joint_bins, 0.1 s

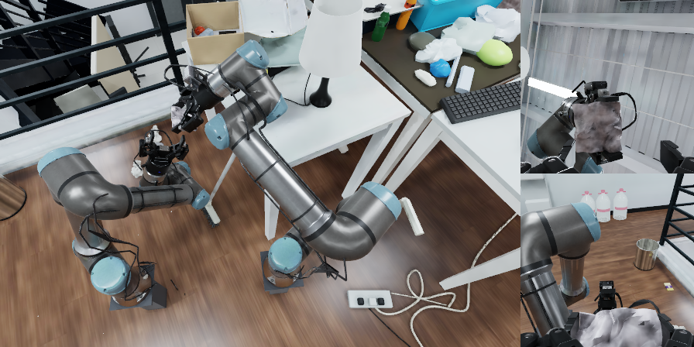R joints -52 -72 -86 -75 131 -221, 316 0 954, -5 79 -62, 100 6 0, 79. L joints 39 -72 121 -294 -104 62, 309 30 898, 7 -46 88, -12 88 47, 87. Camera -284 -177 1609, 51 -6 -86, -12 -99 0

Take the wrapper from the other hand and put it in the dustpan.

116 131 130 123 127 130 115 128 128 128 128 128 128 254
